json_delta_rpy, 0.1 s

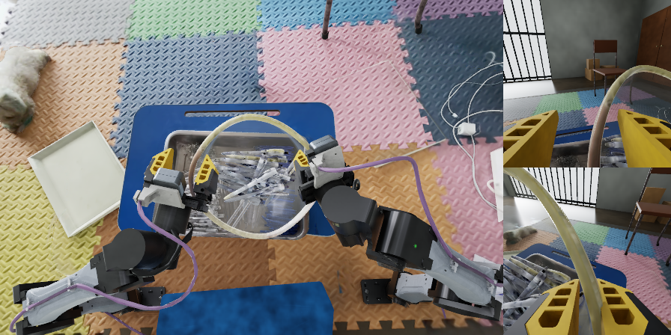R 255 -109 275, 91 32 -26, 35 -93 7, 13. L 235 110 327, 96 -25 12, -25 -97 1, 61. Camera 4 -25 871, 36 4 -93, -3 -100 -5

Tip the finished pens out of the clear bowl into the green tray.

{"right": {"position": {"x": 0.3, "y": -0.5, "z": 0.6}, "grip": 0.00}}
